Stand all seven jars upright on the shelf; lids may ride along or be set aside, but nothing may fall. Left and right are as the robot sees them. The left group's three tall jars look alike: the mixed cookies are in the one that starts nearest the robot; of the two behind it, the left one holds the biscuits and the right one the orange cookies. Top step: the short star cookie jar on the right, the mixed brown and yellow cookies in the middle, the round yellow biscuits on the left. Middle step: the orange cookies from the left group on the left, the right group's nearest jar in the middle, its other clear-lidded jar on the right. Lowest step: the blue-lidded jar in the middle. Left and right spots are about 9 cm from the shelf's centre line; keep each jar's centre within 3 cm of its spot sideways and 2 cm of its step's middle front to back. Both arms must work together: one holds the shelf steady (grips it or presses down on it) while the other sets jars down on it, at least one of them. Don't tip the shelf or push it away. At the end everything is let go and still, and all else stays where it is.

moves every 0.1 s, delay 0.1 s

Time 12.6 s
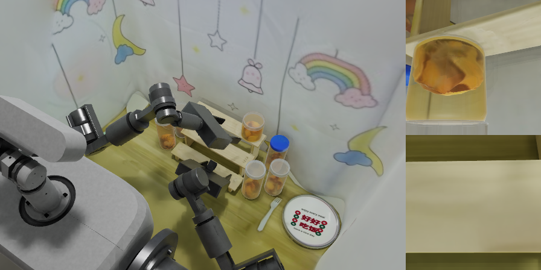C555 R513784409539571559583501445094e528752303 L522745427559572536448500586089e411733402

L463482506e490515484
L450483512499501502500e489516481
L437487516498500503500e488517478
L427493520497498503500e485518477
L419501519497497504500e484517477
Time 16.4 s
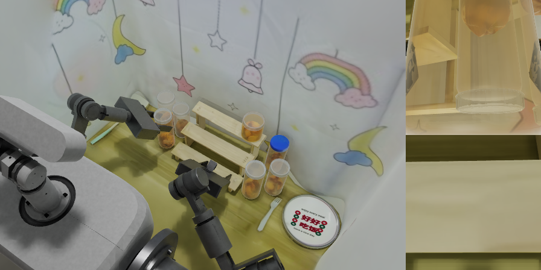C555 R513784409539571559583501445094e528752303 L464757446558571539445500583064e383754374

L500443496e528483539
L500442496e530478545
L501448497
L501455498
L501469498
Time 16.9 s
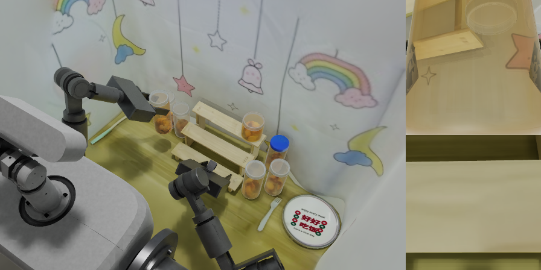C555 R513784409539571559583501445094e528752303 L464729444559571539445500583064e396746390

L500479499e507487524
L500490499e500493517
L500497501
hold
hold
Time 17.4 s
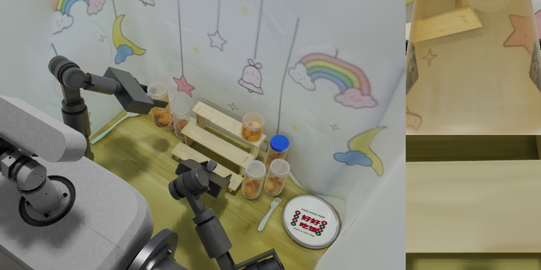C555 R513784409539571559583501445094e528752303 L464723444559570540444500583064e402740397

L508497496
L516494492
L533491490
L547490489e522484504
L555492493e521482508
L558493500
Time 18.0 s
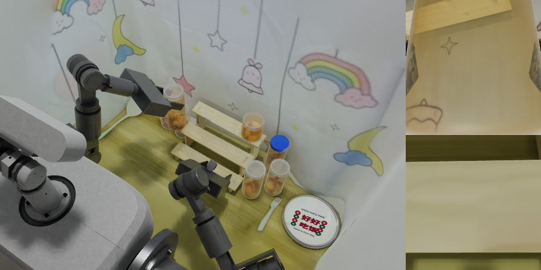C555 R513784409539571559583501445094e528752303 L483720440559571539444500583064e409735397

L559497503
L559498506e520478511
L556500509e516477517
L554502511
L542506509
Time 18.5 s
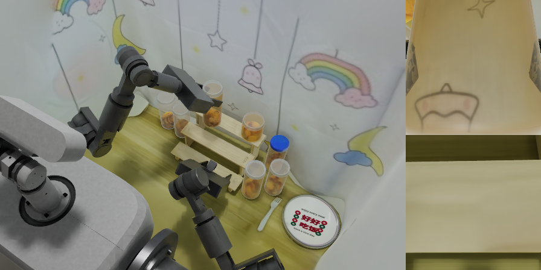C555 R513784409539571559583501445094e528752303 L514720444559570540444500583064e418725401

L532507506e506486512
L517511504e497493516
L505512503
L501511501
L500507500
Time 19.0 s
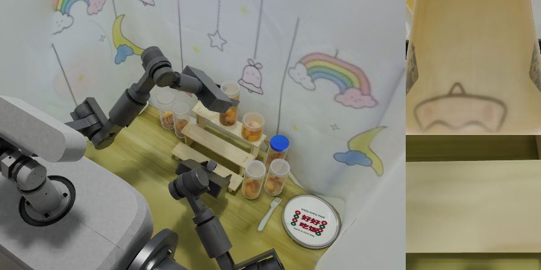C555 R513784409539571559583501445094e528752303 L523725446559570540444500583064e420721404

L500503500e496498510
Le497497510
hold
hold
hold
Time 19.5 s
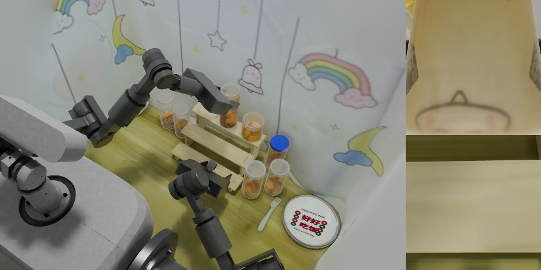C555 R513784409539571559583501445094e528752303 L523726446560570540444500583064e419722406

L500500500500500500515
L500500500500500500515
L500500500500500500505
hold
hold
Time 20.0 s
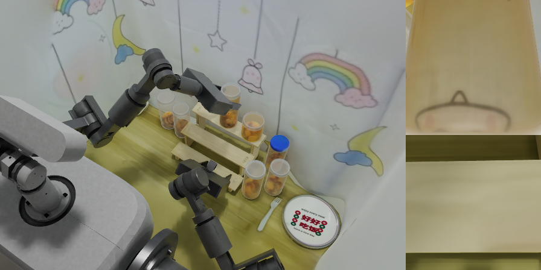C555 R513784409539571559583501445094e528752303 L523726445559570540445500583079e418722407

hold
L492493495
L485485491
L468480486
L452476482499500501500e487501517
L444479485498503504500e485495526
L441482490498507507500
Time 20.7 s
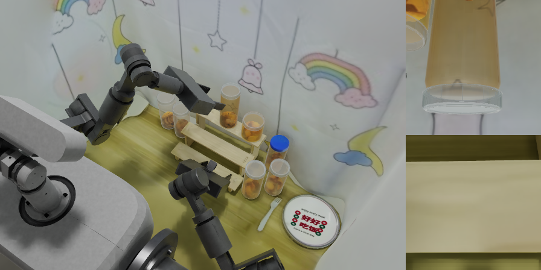C555 R513784409539571559583501445094e528752303 L504716437558572537446500584079e414722411

L444487498498506506500
L449490504498505505500
L464494506499503503500
L477497507500501501500
L489499504
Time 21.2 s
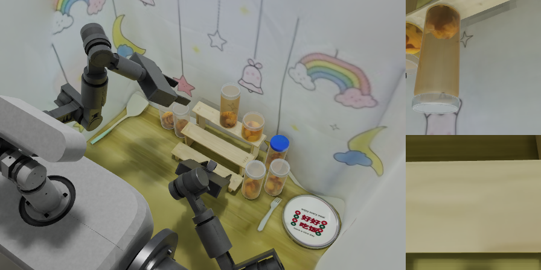C555 R513784409539571559583501445094e528752303 L481711439555578531453498588079e408719421

L498500502
hold
hold
L500500501e501499500
L500497505e502499499
L500493510501500499500e504499497
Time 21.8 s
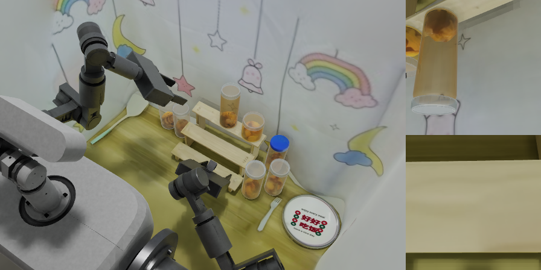C555 R513784409539571559583501445094e528752303 L480711440555578531453498588079e408719421

L500491515502500499500e505500495
L499490520502500499500e507499493
L497490524503500499500e508500491
L494492527e509500490
L492495530502500500500e509499490
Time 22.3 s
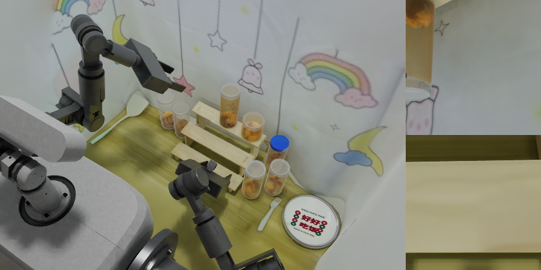C555 R513784409539571559583501445094e528752303 L478705452556575534454494589079e412718418

L489498532502499501500e510499489
L485503532501499502500e511498488
L482509530500500504500e511498488
L479516528500501505500e510497488
L478521525499502506500e510498487
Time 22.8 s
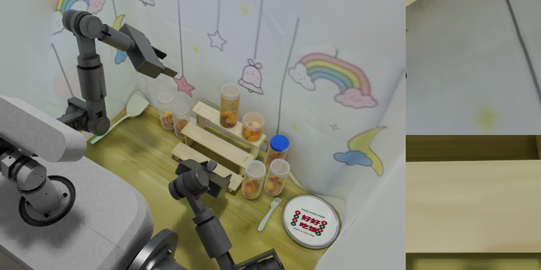C555 R513784409539571559583501445094e528752303 L469708469552578536456488589079e417717412

L476528520497503507500e510497488
L475532515496504508500e510497488
L476536510495505508500e509497488
L477538505494505508500e508498488
L478539500494506507500e508498489
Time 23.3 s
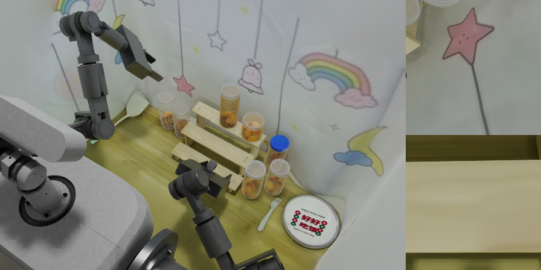C555 R513784409539571559583501445094e528752303 L456726476542587526466489593079e422716406

L480538495494507507500e507498489
L481536492493507507500e506498491
L484533490493507505500e505498493
L487528489494507504500e504499493
L489523490496506504500e503499494
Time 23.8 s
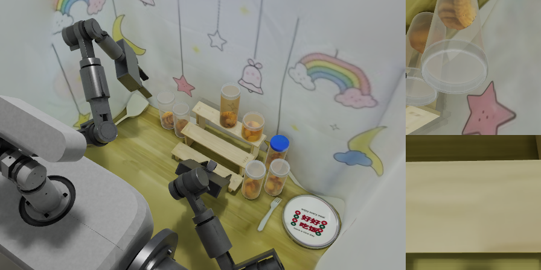C555 R513784409539571559583501445094e528752303 L446744472534593510480497598079e425715401

L492517493497504503500e502500495
L496510495498502501500e501500498
L499503498e501500499
hold
hold
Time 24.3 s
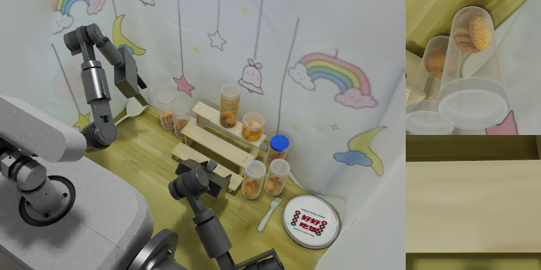C555 R513784409539571559583501445094e528752303 L444749470532595505484500599079e425716399

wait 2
L505507501500500498515
L511513502500500496515
L519521502501500490500e487521491
L525527502502500484500e481530487
L523531503501500491500
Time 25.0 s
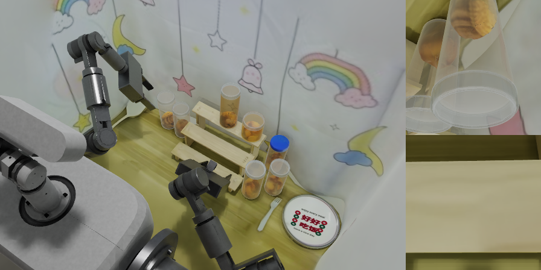C555 R513784409539571559583501445094e528752303 L453757471546588508485500599094e423720396

L523530503
L519522502e489514497
L513516501e485516501
L508513502
L507510501
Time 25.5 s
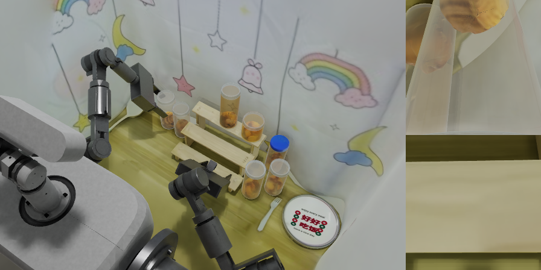C555 R513784409539571559583501445094e528752303 L462769473547588507484500599094e418727394

L504505501e492507501
Le492507502
hold
hold
hold
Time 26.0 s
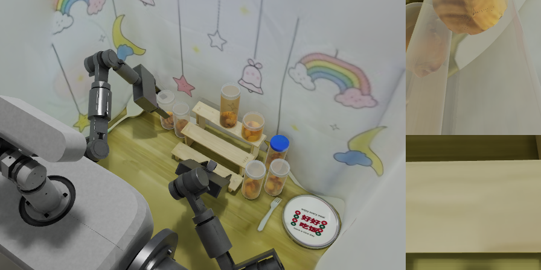C555 R513784409539571559583501445094e528752303 L462770473547588508484500599094e416729394

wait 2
L500500498500500499464
L500499497500500499464
L500500498500500500483
L501500500500500500490e493506503
L499493500500500500490e490506507
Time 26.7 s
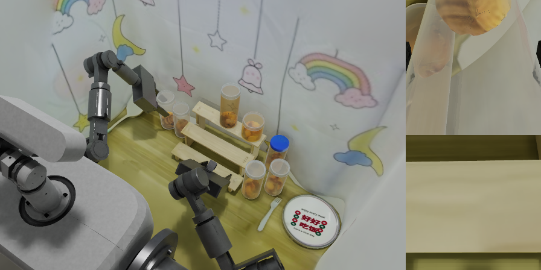C555 R513784409539571559583501445094e528752303 L463770472548587508484500599069e416729394

L497486500501500500490
L495473499
L494463498
L493455499e496492523
L492451499e494490528
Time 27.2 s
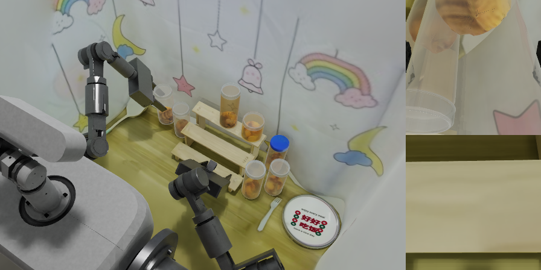C555 R513784409539571559583501445094e528752303 L460755470548587507484501599069e415727400

L491452500
L492454499
L493460499
L495467500e498486520
L497478500e495491517
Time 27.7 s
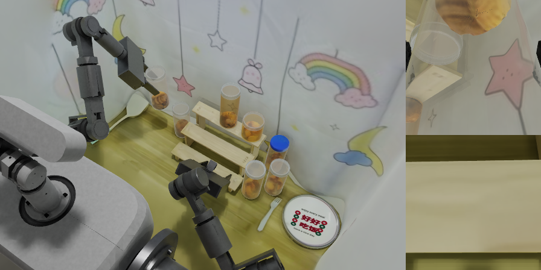C555 R513784409539571559583501445094e528752303 L456732470548587508484500599069e415720410

L497485500
L498492500
L500498500
hold
hold
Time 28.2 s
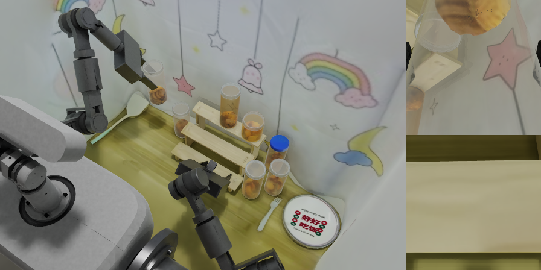C555 R513784409539571559583501445094e528752303 L455728470548587508484500599069e416717413

L507494497
L514488494
L531484487500494500490
L545482481500489500490
L554489480500485500490e523493475
L558496482500482500490e520496472
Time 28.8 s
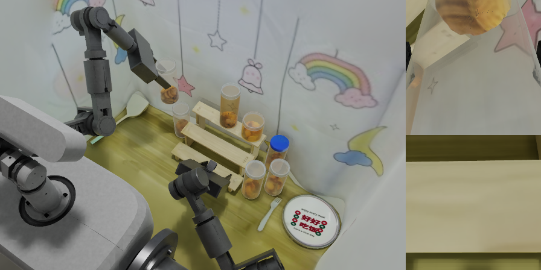C555 R513784409539571559583501445094e528752303 L473721463546587516467501594069e424713406

L558505485501486500490
L557511487500489500490
L545516492500494501490e505499491
L534518495e497504503
L517517499
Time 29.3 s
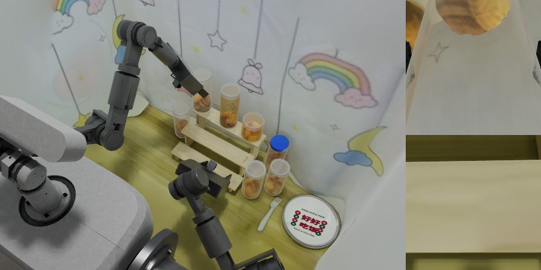C555 R513784409539571559583501445094e528752303 L500727458542588523451500587069e431712396

L505515499
L501511499e489511509
L500508500e486510515
L499504501
hold
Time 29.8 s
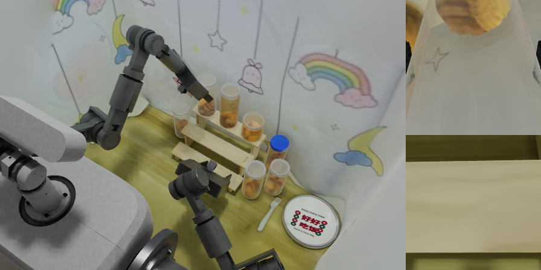C555 R513784409539571559583501445094e528752303 L501732458542587524451500587069e427715399

hold
hold
L500501500500500500515
L500500500500500500515
L500500500500500500505
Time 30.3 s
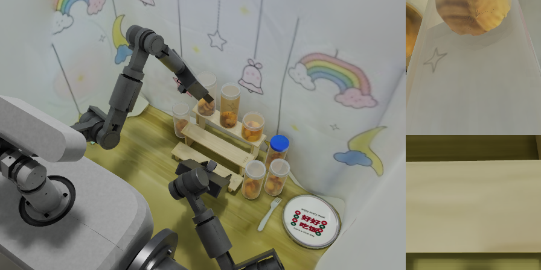C555 R513784409539571559583501445094e528752303 L501732458542587524451500587083e427716399

hold
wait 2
L489499494
L478497489
L467502491500503499500e478521509
L460508494500506500500e469526516
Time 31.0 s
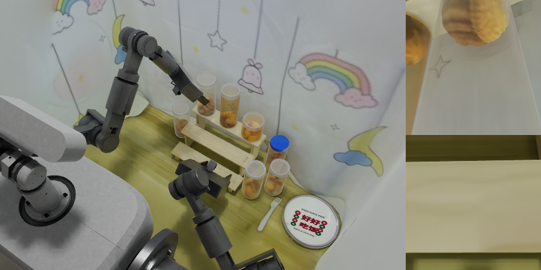C555 R513784409539571559583501445094e528752303 L494731454544587523454500589083e423719400

L468508500500513500500
L479504504500519499500
L490501502499510500500
L497501502
Le496501503
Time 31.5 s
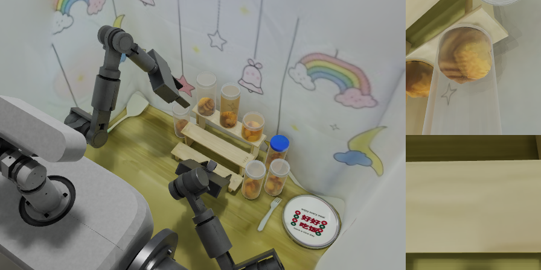C555 R513784409539571559583501445094e528752303 L483734455547587514470500596083e414725407

Le496501503
hold
L499499501e500500500
L498498505501502500500e501499500
L496496510502503500500e504496500
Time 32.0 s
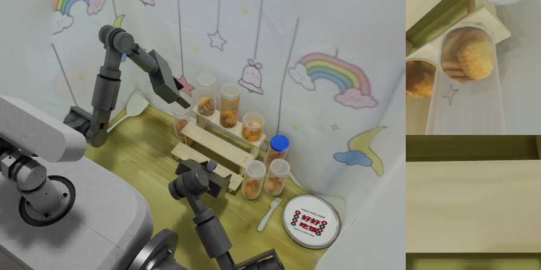C555 R513784409539571559583501445094e528752303 L482733456547587514472499596083e415724408

L494494513502503500500e506493499
L492493516502505500500e508491499
L490495517501506500500e510489499
L488497517501507500500e510488499
L488499515501508501500e511487499
